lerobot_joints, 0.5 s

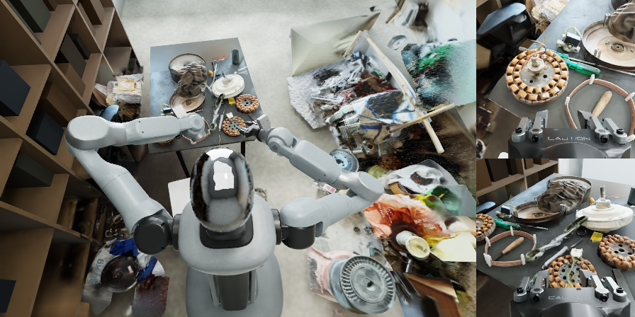R joints -15 34 -22 119 82 -41 25, 545 -78 155, 68 45 -58, 55 -84 0, 46. L joints 124 55 -83 -108 -164 -21 -72, 542 213 126, 47 31 -83, 57 -82 1, 45. Camera -184 -24 1177, 47 -2 -88, -6 -100 0
{"right_j1.pos": -14.9, "right_j2.pos": 34.2, "right_j3.pos": -21.8, "right_j4.pos": 119.3, "right_j5.pos": 81.5, "right_j6.pos": -41.4, "right_j7.pos": 25.0, "right_grip.pos": 45, "left_j1.pos": 123.5, "left_j2.pos": 54.6, "left_j3.pos": -83.3, "left_j4.pos": -108.4, "left_j5.pos": -164.2, "left_j6.pos": -21.5, "left_j7.pos": -71.7, "left_grip.pos": 45}

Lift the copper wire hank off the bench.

{"right_j1.pos": 2.9, "right_j2.pos": 40.3, "right_j3.pos": -40.7, "right_j4.pos": 114.3, "right_j5.pos": 90.0, "right_j6.pos": -39.5, "right_j7.pos": 28.9, "right_grip.pos": 31, "left_j1.pos": 140.0, "left_j2.pos": 63.5, "left_j3.pos": -95.2, "left_j4.pos": -87.7, "left_j5.pos": -166.5, "left_j6.pos": -26.0, "left_j7.pos": -82.0, "left_grip.pos": 25}
